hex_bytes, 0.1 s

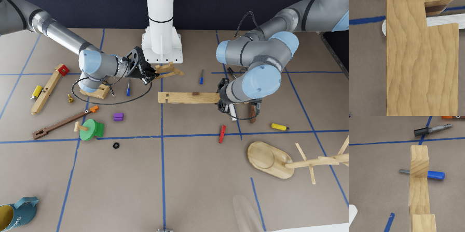R -62 574 492, 69 61 39, 31 24 -92, 15. L 226 562 349, -2 92 40, 2 40 -92, 45. Camera 703, 4 91 41, 100 -5 0

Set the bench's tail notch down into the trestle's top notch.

7D77FF7FD8077EC859FFF800800800800800800F19
